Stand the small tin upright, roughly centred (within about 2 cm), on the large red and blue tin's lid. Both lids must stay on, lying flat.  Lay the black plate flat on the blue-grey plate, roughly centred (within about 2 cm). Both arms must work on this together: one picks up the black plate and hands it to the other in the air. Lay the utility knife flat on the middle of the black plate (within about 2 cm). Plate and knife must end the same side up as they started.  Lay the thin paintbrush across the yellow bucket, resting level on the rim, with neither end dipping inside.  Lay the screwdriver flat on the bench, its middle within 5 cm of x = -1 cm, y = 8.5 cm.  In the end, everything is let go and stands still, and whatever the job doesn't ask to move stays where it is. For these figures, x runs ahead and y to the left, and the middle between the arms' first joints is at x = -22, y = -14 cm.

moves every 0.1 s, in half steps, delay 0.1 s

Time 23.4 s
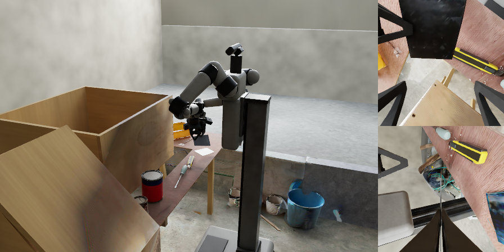C520 R521700750503539408497592539002e587642788 L508688728497594535519535408089e491613629

R534576570512512498498e509478512
R525580553510508498498
R510560520
R499538503
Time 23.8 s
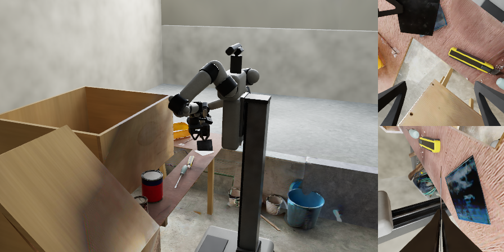C520 R527715764496547412502588547002e590639790 L508688727498594534519534408089e491610629

R490514497 Le495486508
R491506499 Le494484511
R497502499
R499500496
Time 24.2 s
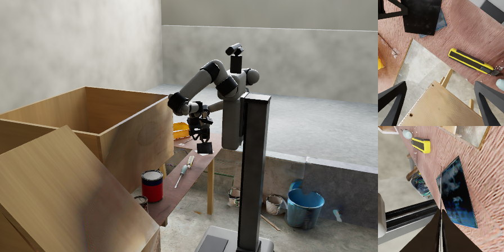C520 R527719764496547412502588547002e589641789 L509688728498594534519534408089e490609630

R499500496
R499500496
R499500496
R499500496
R499500496
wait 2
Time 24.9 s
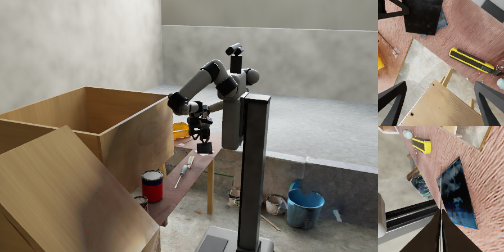C520 R526719764496547412502588547002e589641788 L509688728498594535519534408089e490608630

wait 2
R500504500500500500524
R498506501500500500524
R499514503500500500519
R500518504
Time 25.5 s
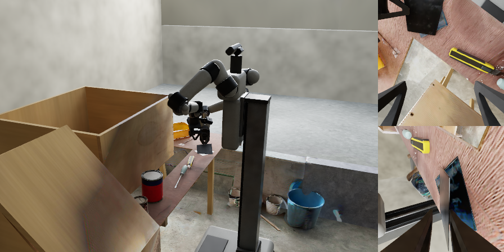C520 R526720764496546412502589546023e588641788 L509688728498594534519534408089e490608630

R501518513
R500514522
R497504537e478480515
R497494546e476472520
